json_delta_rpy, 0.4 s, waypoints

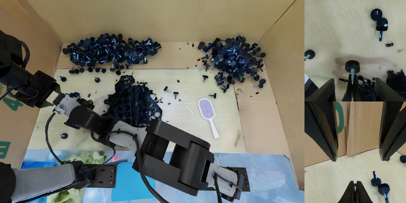R 247 335 111, 44 88 -21, 90 -45 1, 4. L 263 359 149, 0 2 -100, 89 -45 -1, 44. Camera 91 1 607, 34 2 -94, 2 -100 -1

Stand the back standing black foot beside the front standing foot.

{"right": {"position": {"x": 0.0, "y": 0.1, "z": 0.2}, "grip": 0.00}, "left": {"position": {"x": -9.9, "y": -8.7, "z": -49.6}, "rotation": {"roll": -0.1, "pitch": -0.1, "yaw": 0.0}, "grip": 0.45}}
